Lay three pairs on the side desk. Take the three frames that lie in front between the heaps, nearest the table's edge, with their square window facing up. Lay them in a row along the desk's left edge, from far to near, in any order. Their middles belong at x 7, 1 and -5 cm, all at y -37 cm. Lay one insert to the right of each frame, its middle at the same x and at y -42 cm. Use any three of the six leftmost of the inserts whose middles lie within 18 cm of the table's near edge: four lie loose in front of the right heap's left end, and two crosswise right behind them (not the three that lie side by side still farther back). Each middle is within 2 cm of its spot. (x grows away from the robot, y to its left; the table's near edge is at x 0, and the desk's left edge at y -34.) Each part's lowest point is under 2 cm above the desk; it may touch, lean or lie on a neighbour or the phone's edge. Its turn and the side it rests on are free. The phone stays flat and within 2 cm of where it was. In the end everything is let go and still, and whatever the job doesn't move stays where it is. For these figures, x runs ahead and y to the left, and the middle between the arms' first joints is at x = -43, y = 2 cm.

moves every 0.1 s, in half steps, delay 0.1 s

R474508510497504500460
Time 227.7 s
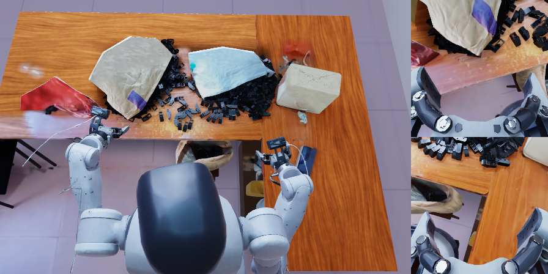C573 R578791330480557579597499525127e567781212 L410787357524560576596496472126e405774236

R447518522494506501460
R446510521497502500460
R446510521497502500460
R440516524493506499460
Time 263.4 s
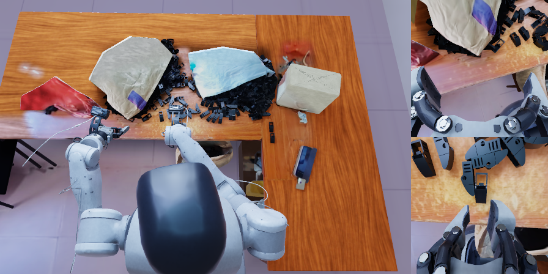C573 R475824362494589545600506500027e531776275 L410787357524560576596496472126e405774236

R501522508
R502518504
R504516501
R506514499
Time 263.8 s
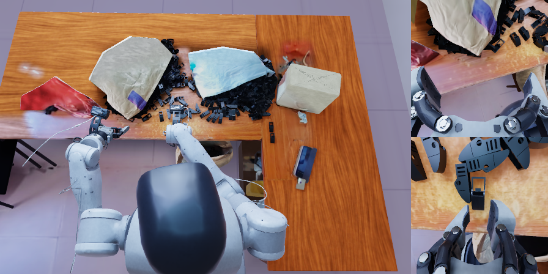C573 R476827364495589545600506500027e530776276 L410787357524560576596496472126e405774236

R507512498
R506506499500500500474
R501502498500500500473
R500500500500500500483
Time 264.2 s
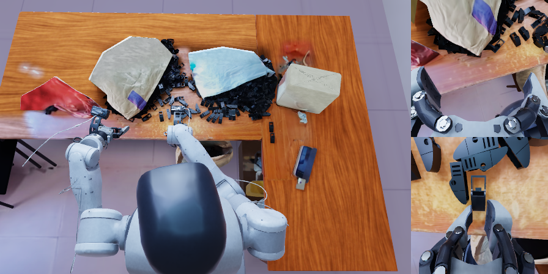C573 R476829364495589544600506500018e530776275 L410787357524560576596496472126e405774236

R500498500500500500483
R500486497500500500483
R501472493
R499450489
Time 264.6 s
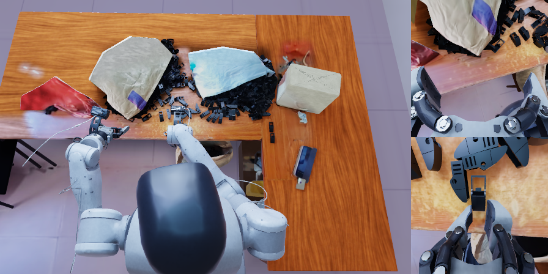C573 R476826363495590544600506500018e531776276 L410787357524560576596496472126e405774236

R498436486
R498456493
R499482502
hold
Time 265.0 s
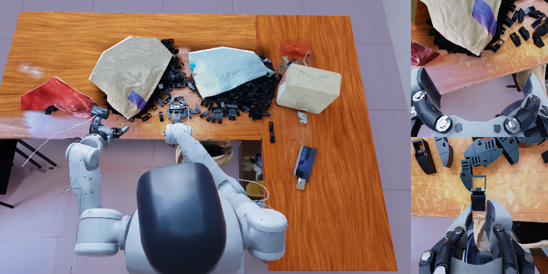C573 R476818361494590544600506500018e533777276 L410787357524560576596496472126e405774236

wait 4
R530500501503500500490
R561500500504500501490
R555504497
R554502496504500501490
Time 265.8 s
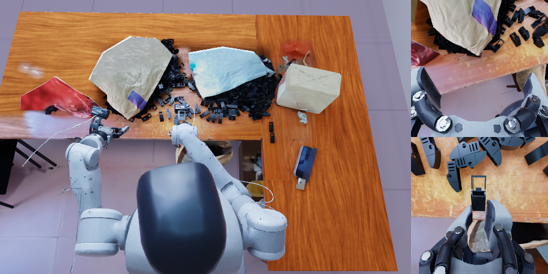C573 R485818361495588546600506500018e538780273 L410787357524560576596496472126e405774236

R562500495e530522465
R575504498504502501490e534522460
R551504497
R551504497504502501490
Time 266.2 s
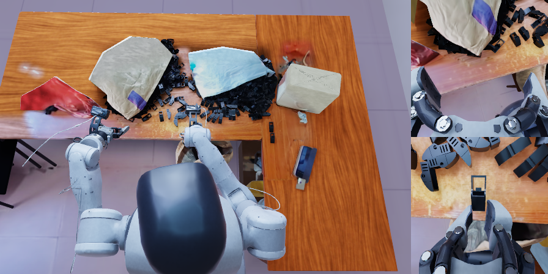C573 R497818361495587549600506500018e545783268 L410787357524560576596496472126e405774236

R561500497
R576502496504500501490
R554500499
R552502498503502500490
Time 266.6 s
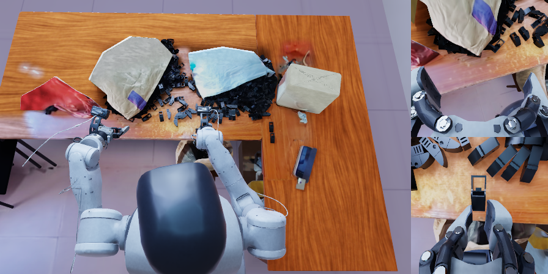C573 R509818360494585552600506500018e553785264 L410787357524560576596496472126e405774236

R562500498
R575502498503502500490
R554502499
R552502498
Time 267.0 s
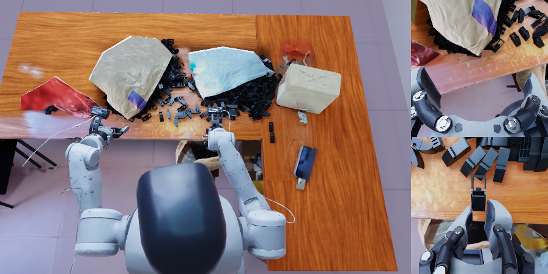C573 R521818360495584553600506499018e560786260 L410787357524560576596496472126e405774236

R562500498503498500490
R578500500
R555502497
R554502499
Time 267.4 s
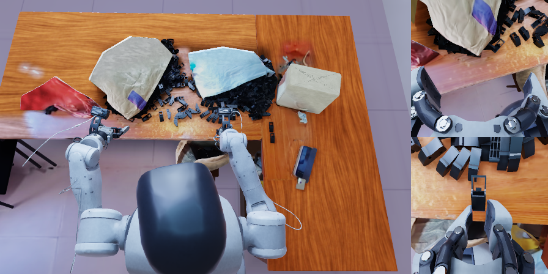C573 R534818360495584554600506500018e568785257 L410787357524560576596496472126e405774236

R562502498
R580500499e554488483
R557500499e544488489
R557500499
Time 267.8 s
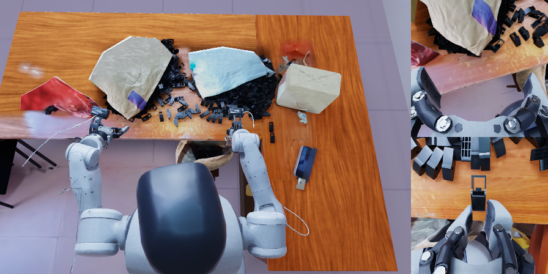C573 R546818360495584554600506500018e575784254 L410787357524560576596496472126e405774236

R561502497
R578502498
R555502497
R555502497497502500490e538484494
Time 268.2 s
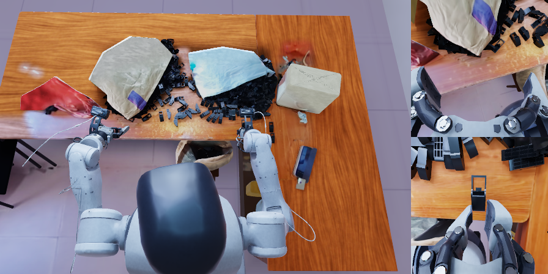C573 R558818359495584554600506500018e582782252 L410787357524560576596496472126e405774236

R564502496e545480494
R582500498497502498490
R555502497
R554502489
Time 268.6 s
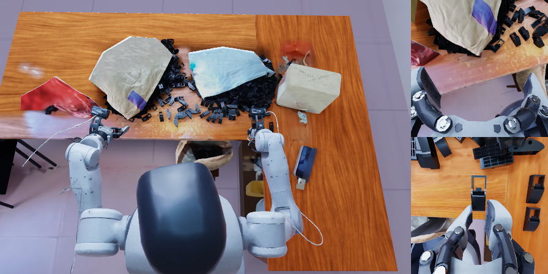C573 R570818359495585553600506500018e589778250 L410787357524560576596496472126e405774236

R562504480496498502490
R577502479494500501490e545474482
R555502485e538476487
R540502468497502498490
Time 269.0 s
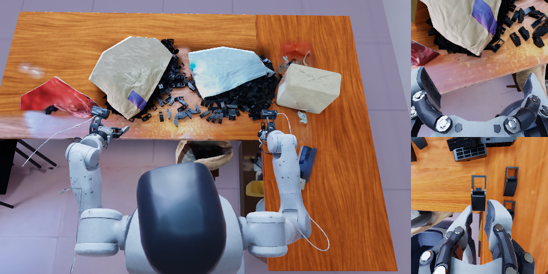C573 R582818356494586551600507500018e594775246 L410787357524560576596496472126e405774236

R535504446496500499490
R540502435493500499490
R527502455
R519504454e526474460
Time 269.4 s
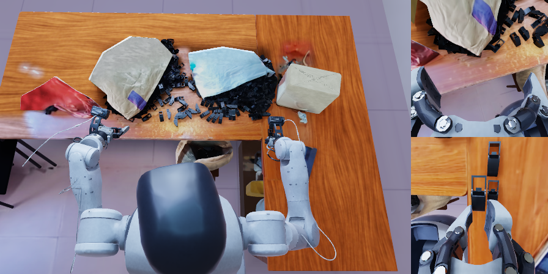C573 R588818346495588547600506500018e599771238 L410787357524560576596496472126e405774236

R515506438494498501490e530468445
R520510432491498498490
R515508448
R509520469
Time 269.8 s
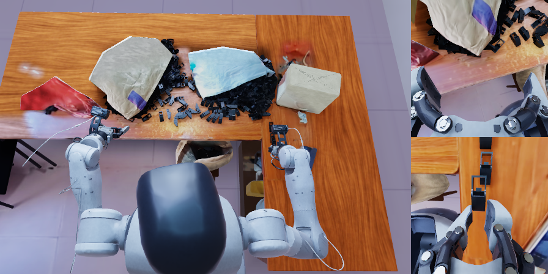C573 R591819334494589544600506501018e602768230 L410787357524560576596496472126e405774236

R504530482
R503532487e504492488
R501526488e506492492
R503522490
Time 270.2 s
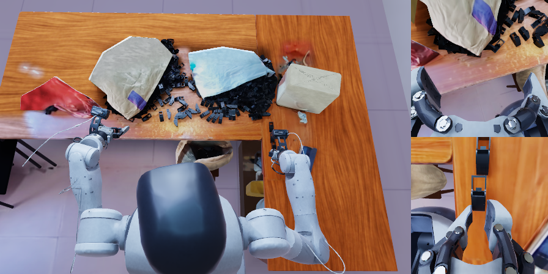C573 R592824332494589545600506501018e602767227 L410787357524560576596496472126e405774236

R502518491
R501516493
R499514494
R499514494
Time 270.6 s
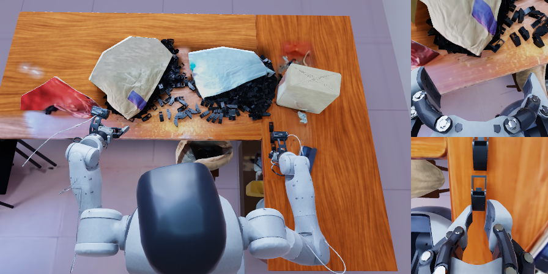C573 R592827331494589545600506501018e602767226 L410787357524560576596496472126e405774236

R499514494
R499512494
R501506496499500502514
R501504498500500500508
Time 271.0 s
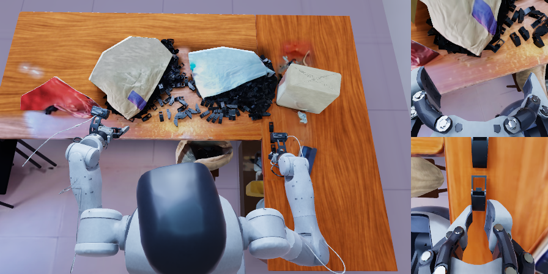C573 R592828331494589544600506501019e602767225 L410787357524560576596496472126e405774236

R501502498500500500506
hold
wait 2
R501482498
R500462500
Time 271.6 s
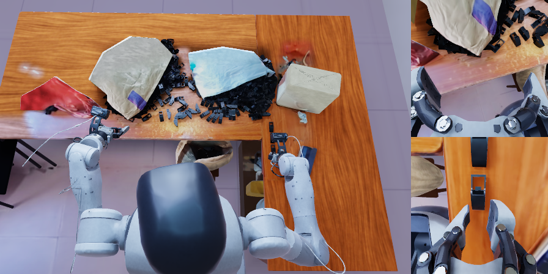C573 R592828330494590544600507501026e602766226 L410787357524560576596496472126e405774236

R494448508
R483446512
R462464529503502500506
R446486539506504499506
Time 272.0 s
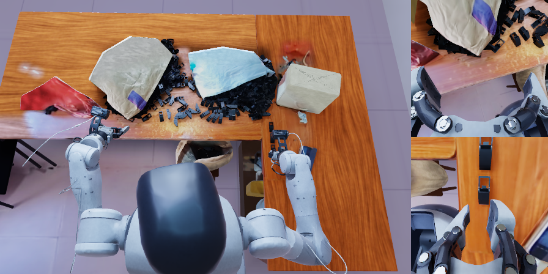C573 R589818333495589545600506499028e603766228 L410787357524560576596496472126e405774236

R438498538504502501500
R436498539506502502500e496512540
R437498542507504501500e494512543
R438498540
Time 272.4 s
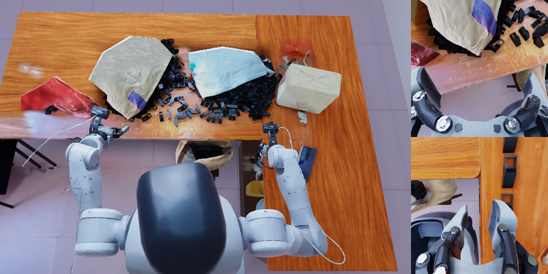C573 R577818340497588548600506496031e601769236 L410787357524560576596496472126e405774236

R434498540504504501493
R435498541504506501493
R434500540502504501495
R434500542502504501500
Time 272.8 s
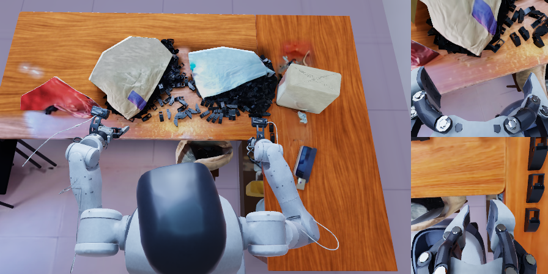C573 R565819348499587550600506492025e596774245 L410787357524560576596496472126e405774236

R434500542502504501500
R435500541502504501500e470510558
R437500542502506501500e469506559
R437500542500504500500
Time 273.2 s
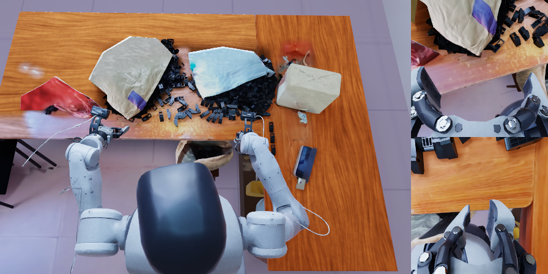C573 R552819356501586551599507488025e589777256 L410787357524560576596496472126e405774236

R435500541498504499500
R437500542498504499500
R436502539499504502500
R444502535
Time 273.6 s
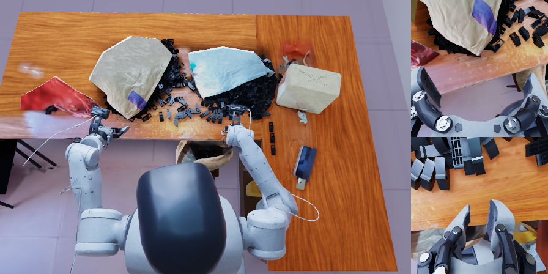C573 R540819364502587550599506485025e580778267 L410787357524560576596496472126e405774236

R463502524497502500500
R471502521
R472500519
R474500517
